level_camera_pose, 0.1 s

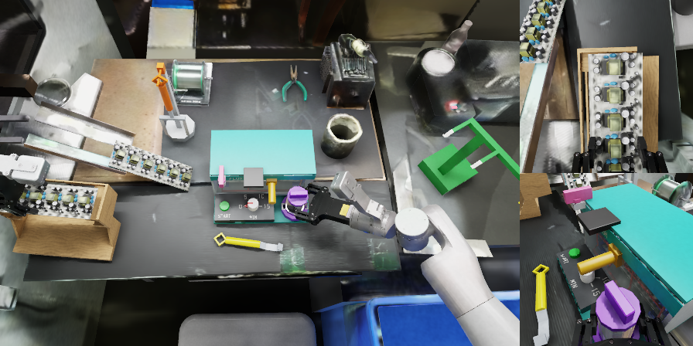R 117 787 288, -81 43 40, 44 -1 90, 46. L -441 699 259, 25 97 3, -8 5 -100, 52. Camera 865, 3 91 41, 100 -3 0
R529697322419543540544499590046 L390675315525597503492505400052

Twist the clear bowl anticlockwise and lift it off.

R529697322419543540544499590036 L390675316525597503492505400012
